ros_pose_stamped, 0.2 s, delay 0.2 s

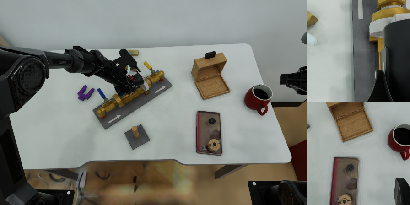R 230 -312 365, 55 -1 -83, -8 -100 -4, 12. L 415 101 118, 26 -39 -89, -83 -55 0, 50. Camera -10 0 728, 48 2 -87, -3 -100 -3
right_pose: {position: {x: 0.2298, y: -0.3124, z: 0.3653}, orientation: {x: -0.957, y: 0.044, z: -0.288, w: 0.009}}
right_gripper: {position: 0.0118}
left_pose: {position: {x: 0.4146, y: 0.1012, z: 0.1182}, orientation: {x: 0.856, y: -0.458, z: 0.210, w: 0.113}}
left_gripper: {position: 0.0499}

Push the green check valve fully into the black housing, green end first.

right_pose: {position: {x: 0.2298, y: -0.3126, z: 0.3652}, orientation: {x: -0.957, y: 0.044, z: -0.288, w: 0.008}}
right_gripper: {position: 0.0113}
left_pose: {position: {x: 0.4227, y: 0.1008, z: 0.0941}, orientation: {x: 0.857, y: -0.452, z: 0.222, w: 0.111}}
left_gripper: {position: 0.0089}
